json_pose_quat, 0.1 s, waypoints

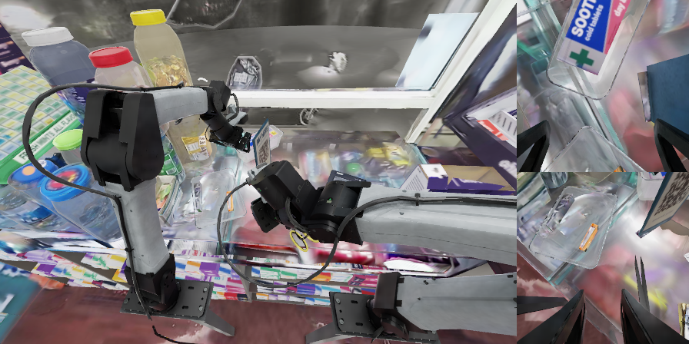R 196 28 147, 56 46 -69, 64 -77 1, 35. L 457 140 123, 35 -23 -91, -42 -90 7, 97. Camera -81 -4 559, 68 9 -72, 8 -100 -4
{"right": {"position": [0.196, 0.028, 0.147], "rotation": [0.128, -0.863, -0.315, -0.374], "gripper": 0.035}, "left": {"position": [0.457, 0.140, 0.123], "rotation": [0.080, 0.955, -0.204, 0.200], "gripper": 0.097}}

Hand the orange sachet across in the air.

{"right": {"position": [0.196, 0.027, 0.146], "rotation": [0.132, -0.864, -0.312, -0.372]}, "left": {"position": [0.439, 0.163, 0.151], "rotation": [0.046, 0.959, -0.174, 0.217], "gripper": 0.098}}
